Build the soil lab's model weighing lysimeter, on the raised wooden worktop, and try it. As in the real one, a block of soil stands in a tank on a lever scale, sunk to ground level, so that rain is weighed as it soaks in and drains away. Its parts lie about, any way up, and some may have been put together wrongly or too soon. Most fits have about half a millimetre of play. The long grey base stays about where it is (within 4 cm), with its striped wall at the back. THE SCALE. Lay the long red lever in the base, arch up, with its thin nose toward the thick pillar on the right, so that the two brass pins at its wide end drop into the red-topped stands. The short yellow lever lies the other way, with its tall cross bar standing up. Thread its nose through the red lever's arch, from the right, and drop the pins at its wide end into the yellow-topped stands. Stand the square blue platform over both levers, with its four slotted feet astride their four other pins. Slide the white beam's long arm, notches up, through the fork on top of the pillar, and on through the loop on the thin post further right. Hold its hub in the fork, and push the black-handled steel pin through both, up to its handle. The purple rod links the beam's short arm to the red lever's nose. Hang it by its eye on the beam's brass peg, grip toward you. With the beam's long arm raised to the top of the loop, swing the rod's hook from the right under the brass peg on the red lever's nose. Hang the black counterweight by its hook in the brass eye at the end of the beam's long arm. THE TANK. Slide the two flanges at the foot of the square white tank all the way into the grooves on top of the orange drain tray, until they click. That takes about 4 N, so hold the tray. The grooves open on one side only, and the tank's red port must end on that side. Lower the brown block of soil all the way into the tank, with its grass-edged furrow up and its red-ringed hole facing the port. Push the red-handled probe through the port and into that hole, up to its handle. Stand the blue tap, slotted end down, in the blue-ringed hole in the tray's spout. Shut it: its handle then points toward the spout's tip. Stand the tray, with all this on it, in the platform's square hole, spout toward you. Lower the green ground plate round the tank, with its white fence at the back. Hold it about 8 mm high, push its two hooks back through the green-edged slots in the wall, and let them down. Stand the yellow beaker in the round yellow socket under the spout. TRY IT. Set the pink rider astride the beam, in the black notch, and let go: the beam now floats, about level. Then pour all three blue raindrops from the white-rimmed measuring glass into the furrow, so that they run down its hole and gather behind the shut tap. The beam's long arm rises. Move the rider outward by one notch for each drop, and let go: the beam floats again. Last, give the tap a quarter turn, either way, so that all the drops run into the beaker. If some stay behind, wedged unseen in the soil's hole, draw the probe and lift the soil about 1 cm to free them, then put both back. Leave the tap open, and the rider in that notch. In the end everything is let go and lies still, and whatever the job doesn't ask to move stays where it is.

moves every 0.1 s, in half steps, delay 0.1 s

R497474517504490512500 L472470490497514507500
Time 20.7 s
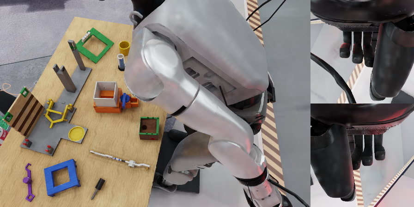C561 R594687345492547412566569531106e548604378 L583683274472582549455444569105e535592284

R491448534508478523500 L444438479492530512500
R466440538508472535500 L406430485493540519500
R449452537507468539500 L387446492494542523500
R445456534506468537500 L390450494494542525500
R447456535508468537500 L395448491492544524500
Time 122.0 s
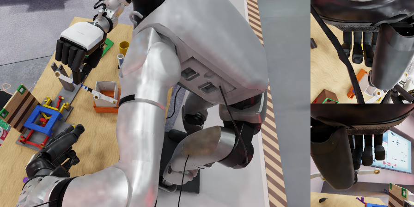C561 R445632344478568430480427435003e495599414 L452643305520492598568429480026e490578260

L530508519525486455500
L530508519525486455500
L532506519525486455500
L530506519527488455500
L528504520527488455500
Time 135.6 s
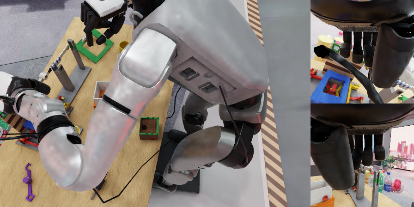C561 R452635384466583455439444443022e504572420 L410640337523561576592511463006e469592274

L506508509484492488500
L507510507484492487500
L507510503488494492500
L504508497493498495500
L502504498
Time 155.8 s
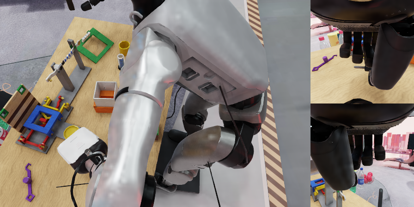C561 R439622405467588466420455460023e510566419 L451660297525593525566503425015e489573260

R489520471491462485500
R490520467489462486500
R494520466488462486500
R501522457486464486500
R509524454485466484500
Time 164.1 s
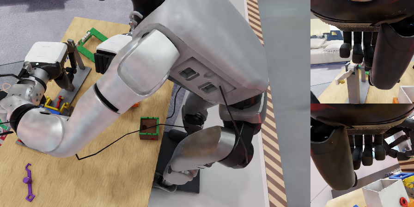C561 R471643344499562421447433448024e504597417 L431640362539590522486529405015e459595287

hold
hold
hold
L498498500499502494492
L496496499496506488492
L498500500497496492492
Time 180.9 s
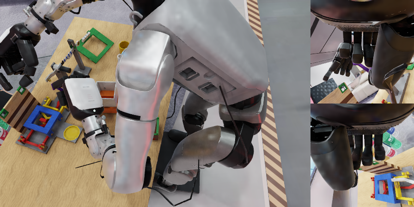C561 R408631338519537409404526490025e471596399 L431641344453574548488549414015e486606275

L494532515485518509492
L490522514489516508492
L485516517489516508492
L488516512491514506492
L495514505494508503492
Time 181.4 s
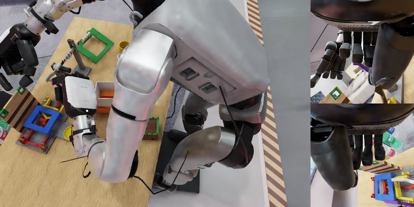C561 R408631338519537409404526490025e471596399 L428644348453574548474540412015e480608280

L498516502
L498518502498504500492
L496520503
L498522502
L500520500498502500492
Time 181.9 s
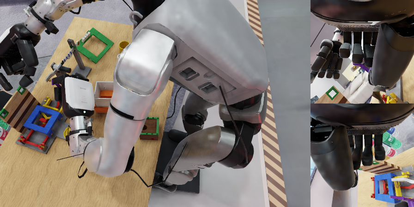C561 R408631338519537409404526490025e471596399 L428647349453574548471539412015e478609282

L500512500
L500506500
hold
hold
hold
hold
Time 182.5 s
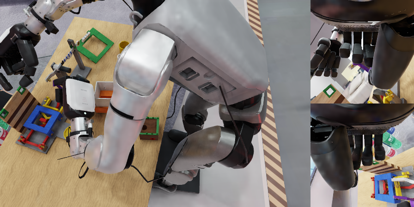C561 R408631338519537409404526490025e471596399 L428649349453574548470538412015e478610284

hold
hold
hold
L494500503
L490498504502502500492
L487498504504504499492
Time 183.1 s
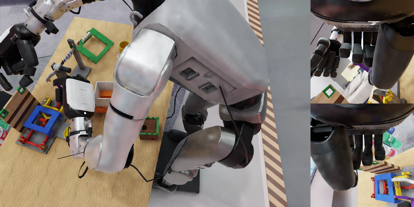C561 R408631338519537409404526490025e471596399 L427648350453574549469538413015e477610285

L486500502504504499492
L488502498
L491500495
L493498495
L495498497
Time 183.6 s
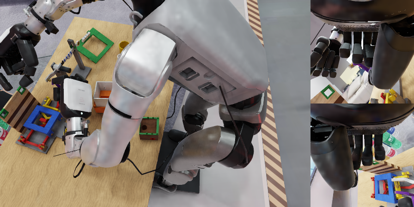C561 R408631338519537409404526490025e471596399 L426649351454573551467539414015e476610287

L495498497
L493496497
L495498497
hold
hold
hold
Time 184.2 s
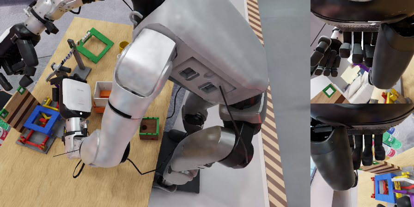C561 R408631338519537409404526490025e471596399 L425648350454573551468539414015e476610287

hold
hold
L498498498
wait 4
L497498505
L491500506
L489500506
L488504502500498498492
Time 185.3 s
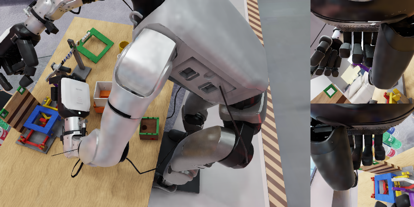C561 R408631338519537409404526490025e471596399 L424648351454573551468540414015e475610288

L488504502
L487504504
L492504501
L496504501
hold
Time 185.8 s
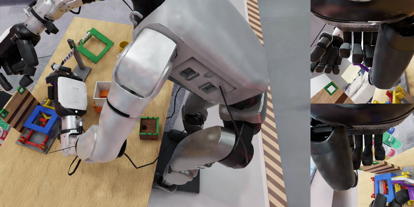C561 R408631338519537409404526490025e471596399 L422648351454573551468540414015e474611290

hold
hold
hold
L500504498498500498492
L502508500495502495492
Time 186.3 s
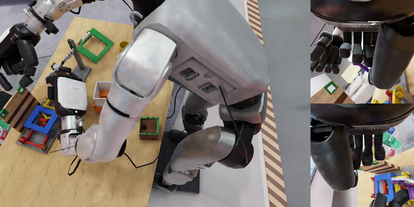C561 R408631338519537409404526490025e471596399 L422648351454573551469540414015e474610290

L504510499493504493492
L504512499493504493492
L504514499491504493492
L504514499491504493492
L502514498485504496492
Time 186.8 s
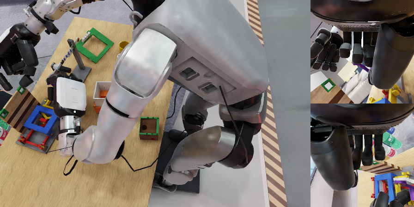C561 R408631338519537409404526490025e471596399 L422650351459577549469538413015e473609288

L499512496480504501492
L499508496482504503492
L500506498490502504492
L500504500
hold
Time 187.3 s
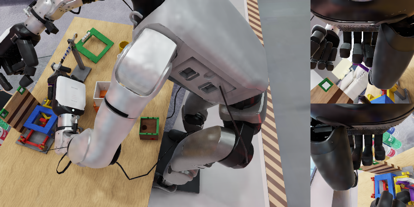C561 R408631338519537409404526490025e471596399 L422652351460581543467531411015e472607286

hold
hold
hold
hold
hold
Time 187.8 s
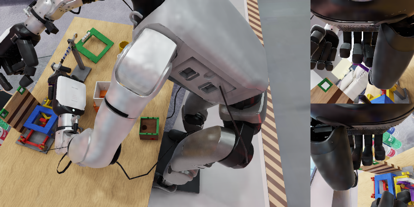C561 R408631338519537409404526490025e471596399 L422652351460581543466530411015e472608286

hold
L498502500501498504492
L496504503503498508492
L494506503504498513492
L494506501507500517492
L496502501506500513492
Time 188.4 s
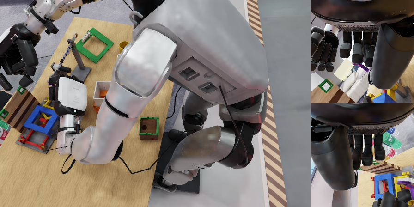C561 R408631338519537409404526490025e471596399 L422652352453576545464530412015e472610290

L498500498506500509492
hold
hold
hold
hold
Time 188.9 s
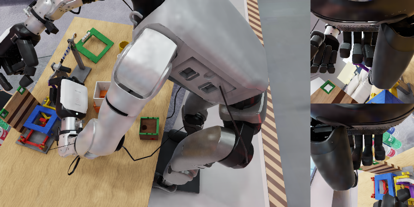C561 R408631338519537409404526490025e471596399 L422652351450574546463530412015e473611293

hold
hold
hold
hold
hold
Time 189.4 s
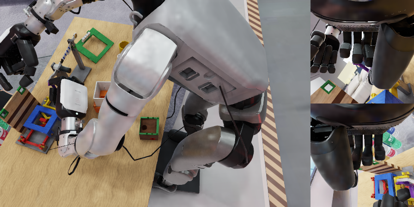C561 R408631337519537409404526490025e472596399 L422652351451574546464531412015e473611293

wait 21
L500500500500500500526
L500500500500500500526
R494496513505506515500 L506498497500500500516
R486492525511512529500 L509496494500500500506
R496488537519516539500 L515492491500500500505
R511484539523514539500 L519490493
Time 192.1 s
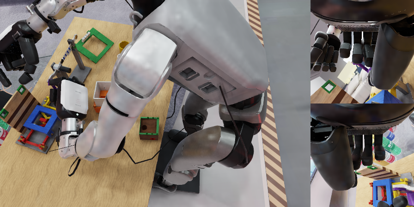C561 R407630343506546412401511499025e476595404 L423651350451574546464530412026e474610289

R533486549528512536500 L529484489
R545488553532510533500 L537480488
R535492537522506523500 L527482493
R538496534521504519500 L515488504
R544502545525506518500 L505494505
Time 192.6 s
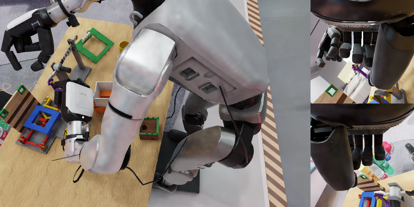C561 R414628351492560420400493504025e485592413 L427649347451574546464531412027e477609283

R550506555529506515500 L504498501
R551506548529502515506 L504500501
R553510550531502513506 L504500499
R558516557533502513500
R562522555532500509506
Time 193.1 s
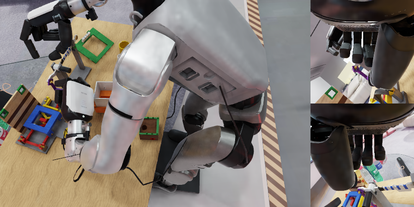C561 R425628364483574435402481505026e495584419 L428649348451574546464531412027e477609283

R562526555532498507506
R563526550532496507505
R544518531521496505500
R546522533523496504505
R553528540525496502505
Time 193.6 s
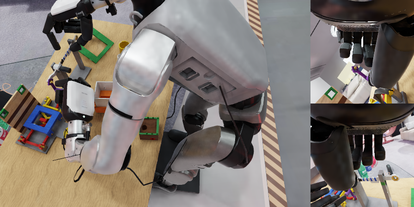C561 R437631374479585452403475499028e503573420 L428649348451574546464531412027e477609283

R568538556533496501505
R550528534522496500505
R552530532522496500506
R559536539526496500506
R574546555534496498505
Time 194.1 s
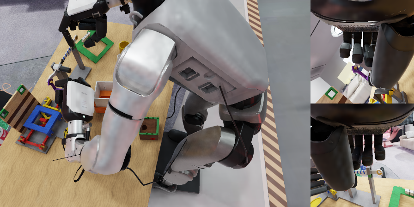C561 R446635382477591466404473493030e506567420 L428649348451574546464531412027e477609283

R555534538524496498500
R557532537524496498505
R564536542526496498505
R580546552534494496505
R561534537524496496505
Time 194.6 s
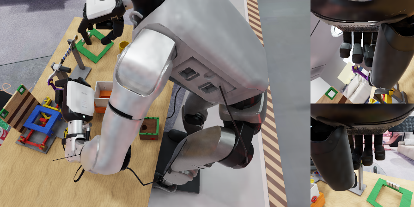C561 R458641390476596483405473485031e506567419 L428649348451574546464531412027e477609283

R563536536526496496505
R572540541528496495505
R589550546534494494505
R569536539527494493505
R573536537527494493500
